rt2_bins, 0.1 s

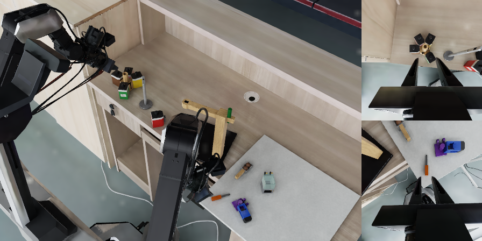R 352 -234 68, 48 -31 -82, -54 -84 0, 23. L 495 349 162, 67 4 -74, 7 -100 1, 39. Camera -151 -547 1073, 50 43 -75, 65 -76 0

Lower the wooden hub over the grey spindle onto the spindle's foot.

0 128 128 128 128 128 128 198 128 128 128 128 128 128 159
